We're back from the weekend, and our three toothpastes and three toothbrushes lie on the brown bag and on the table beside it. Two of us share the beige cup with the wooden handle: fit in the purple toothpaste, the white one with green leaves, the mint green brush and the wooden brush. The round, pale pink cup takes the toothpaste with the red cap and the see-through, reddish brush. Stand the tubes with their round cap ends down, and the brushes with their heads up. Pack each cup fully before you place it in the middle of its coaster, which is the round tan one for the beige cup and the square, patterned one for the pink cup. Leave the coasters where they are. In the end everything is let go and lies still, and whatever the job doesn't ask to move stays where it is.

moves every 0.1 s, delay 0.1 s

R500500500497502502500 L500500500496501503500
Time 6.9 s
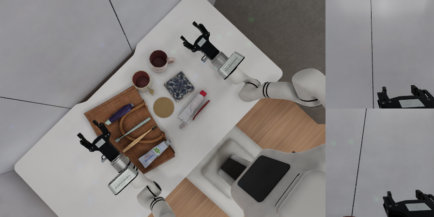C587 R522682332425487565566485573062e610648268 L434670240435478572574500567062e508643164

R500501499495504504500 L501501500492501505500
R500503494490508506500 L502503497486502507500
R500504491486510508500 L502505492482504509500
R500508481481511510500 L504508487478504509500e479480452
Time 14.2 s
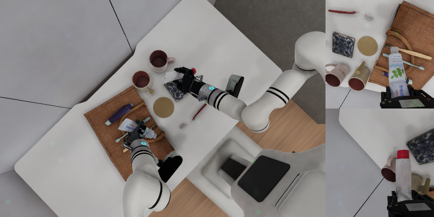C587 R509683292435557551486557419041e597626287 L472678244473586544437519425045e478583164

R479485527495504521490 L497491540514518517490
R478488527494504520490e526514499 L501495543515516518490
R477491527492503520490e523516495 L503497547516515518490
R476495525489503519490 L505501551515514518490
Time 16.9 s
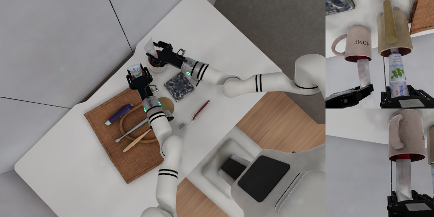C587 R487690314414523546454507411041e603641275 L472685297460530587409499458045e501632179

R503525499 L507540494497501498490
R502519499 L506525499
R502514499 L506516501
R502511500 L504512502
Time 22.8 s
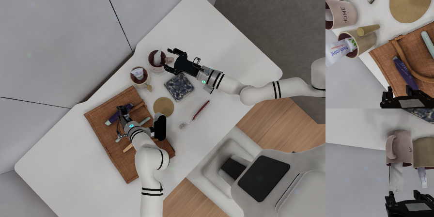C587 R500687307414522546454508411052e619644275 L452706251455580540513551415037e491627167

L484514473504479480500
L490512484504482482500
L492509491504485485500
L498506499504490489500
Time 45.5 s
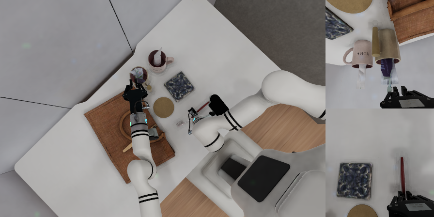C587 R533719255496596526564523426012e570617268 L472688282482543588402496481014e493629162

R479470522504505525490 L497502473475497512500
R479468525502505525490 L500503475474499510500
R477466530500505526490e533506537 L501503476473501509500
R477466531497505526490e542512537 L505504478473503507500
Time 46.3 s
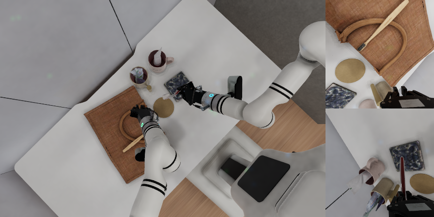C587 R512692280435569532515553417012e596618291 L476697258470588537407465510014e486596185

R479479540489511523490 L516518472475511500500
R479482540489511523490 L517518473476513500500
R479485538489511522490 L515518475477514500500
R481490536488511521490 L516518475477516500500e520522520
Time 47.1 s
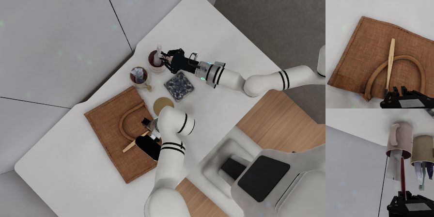C587 R496679308414527543460516410011e619640281 L484711237469594489428484568014e501605202

R497504503492507509490 L506507495490511501500
R500503501494505506490 L503505497493507501500e513514504
R500500500497502503490 L502503499497504500500e506510500
L500502496
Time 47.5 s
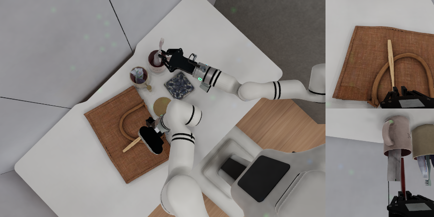C587 R496680308414522546453505412011e619647271 L486712237466593484437490577014e507609205

L500500498
R500499502 L498500499
R500499502 L498500499
L498500499
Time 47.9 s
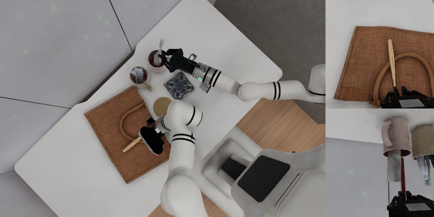C587 R496680308414522546453504412011e618647270 L486713236466592483438491578014e507610205

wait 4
R499508501501502499490 L498503498
R499516501501503499490 L496507497500499499500
R498520498 L495510497
R498521498 L497513497
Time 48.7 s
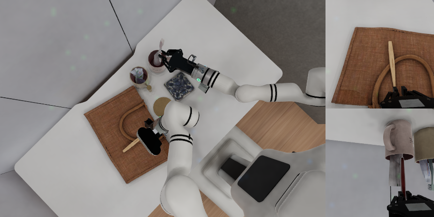C587 R496685309416522549451505413011e616648269 L483715235466593483436491577014e508611204

R499521499e490498501 L499513498500500500505
R499521498e489497504 L499512498500500500505
R499520499 L500510499
R500520500 L500508499
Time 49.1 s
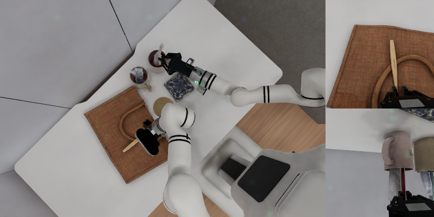C587 R496693309416522549450504413011e612648268 L482719234467593483436491576018e509614204

R499519498 L500506499
R498518498 L500506499
R498515497 L500505500
R499513497 L500504500
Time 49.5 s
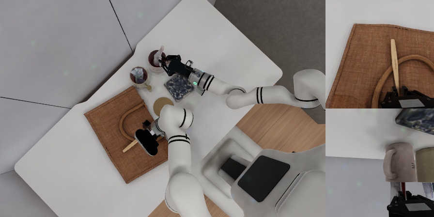C587 R496700309416523549450504413011e608647267 L482721234466593483436491576018e510616204

R499510497 L501503500
R498507498 L501503500
R498503498e493497501 L501502500e502506498
R498500498
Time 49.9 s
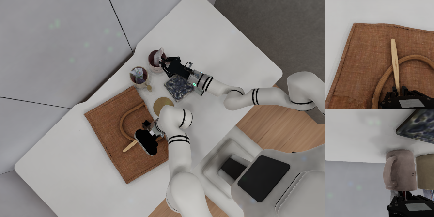C587 R496704309416523549450505413011e604647266 L481722234467593483436491576018e510617203

R498499498 L501501498
L503501500
L502501501
R499499498 L502501501
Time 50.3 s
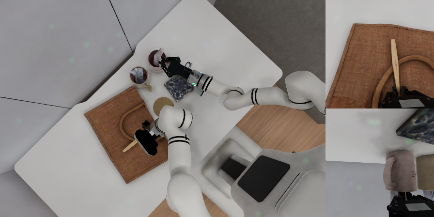C587 R495704309416523549451505413011e603647266 L481722233466592482436491577018e510617203

R499499498
hold
hold
hold
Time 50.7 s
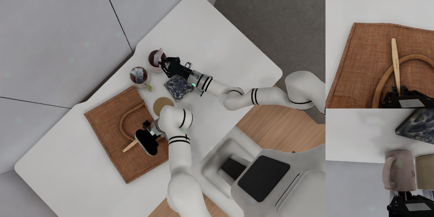C587 R495704309416523549451505413011e603647266 L482722233467593483436491577018e511618203

hold
L499501500
hold
L500502500
hold
L500502500
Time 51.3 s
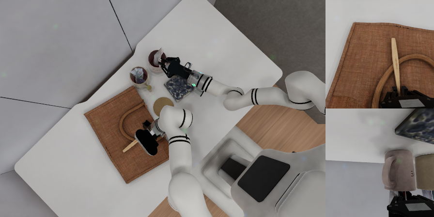C587 R495704309416523549451505413011e603647266 L482723233467593483436491577018e511618203

hold
L500502500
L500502500
L500500500
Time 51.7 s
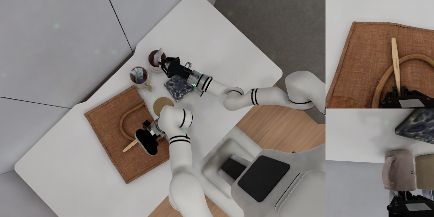C587 R495704309416523549451505413011e603647266 L481723233466593483436491577018e512618203

hold
hold
hold
L499501499500500500482
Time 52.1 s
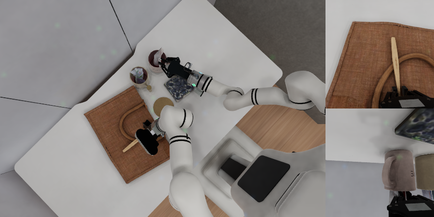C587 R495704309416523549451505413011e603647266 L482723234466593483437491577018e512618203

L499501499500500500482
L499500500500500500492
L499500500500500500494
L500500500500500500494
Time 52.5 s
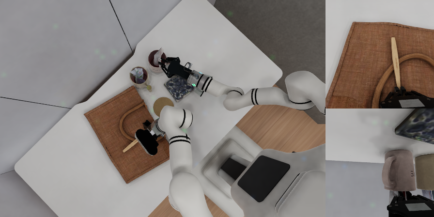C587 R495704309416523549451505413011e603647266 L482723233466593483437491577007e512618203

L500500500500500500494
hold
R500500500500500500514
R500500500500500500508
R500500500500500500505
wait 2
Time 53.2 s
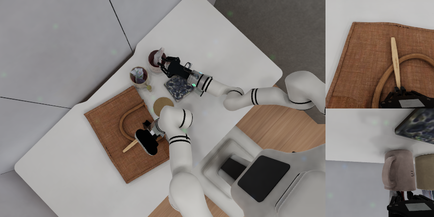C587 R495704309416523549451505413019e603647266 L482723233466593483437491577007e511618203

hold
R507496497 L502491501
R514491493 L503481502501499500494
R520486493 L500478506507493497494
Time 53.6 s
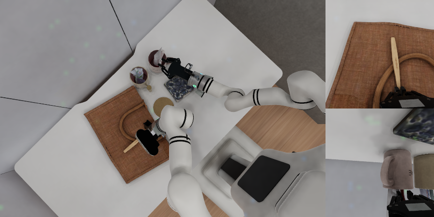C587 R497702306416523548452506413019e608647267 L483720234467593483436491576007e507616201

R522483493 L498478509512488494494
R521478493 L494475514515484492494
R520475493 L494472521517482491494
R514479496e521496508 L493469527518481492494
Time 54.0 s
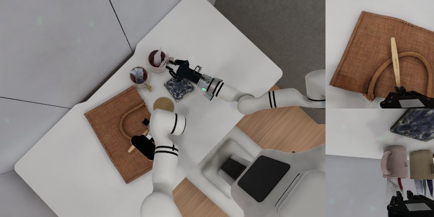C587 R504695303416523549451507413019e619649268 L484712239480598495422487561007e497609196

R509485498e511495509 L494469529518481493494
R504491500 L495468533518482494494
R501497501 L495469534518482494494
L496469536519481494494
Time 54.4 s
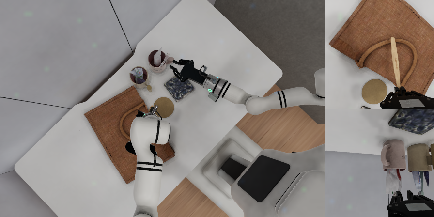C587 R507690301416523549451505413019e625648269 L484697255490597520406485529007e488604188

L496470535518481495494
L496471535518482496494
L497472536519482497494
L497473535519482498494e497495496
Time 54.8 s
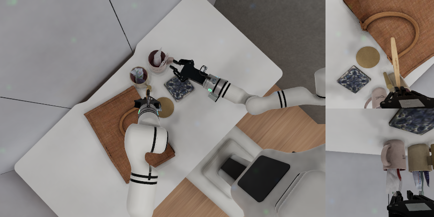C587 R507690301416523549451505413019e625648269 L484687268490591540401489500007e486602184

L497474534518482499494e499497500
L497474534519483502494
L500477534520483503494
L503483531520486505494
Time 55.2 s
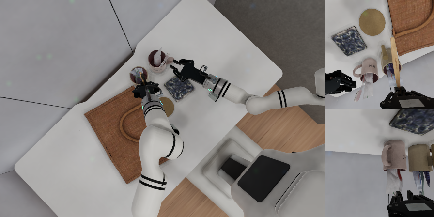C587 R508690302416523549451505413019e625647269 L482676282476577559405496468007e486604184

L502485528519487508494
L502490523519491511494
L503494521520495513494
Re498497505 L502499513516500513494
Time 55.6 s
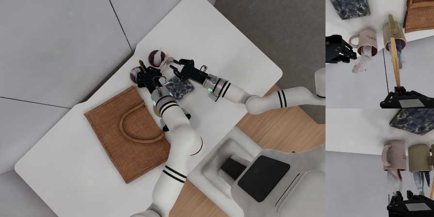C587 R508690302416523549451505413019e625647270 L480668294455548575414498449007e493617186

Re498497505 L503501509513504513494e512524491
L501501504509505510494e505514491
L501500502505505507494
L500499501502502503494
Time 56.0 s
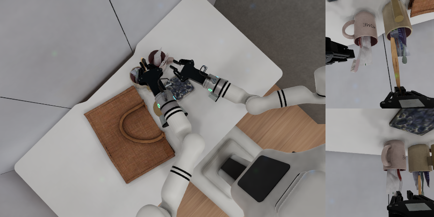C587 R508690302416523549451505413019e624647271 L481668297454530584411493454007e497626183

hold
L502499501
L502500501
L502500501
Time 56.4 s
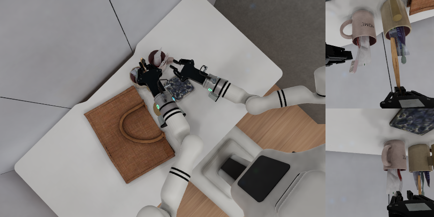C587 R508690302416523549451505413019e624647271 L481669297454530584411492454007e497626182

hold
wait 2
L499506500500498500494
L498514501500496500494
L501519501
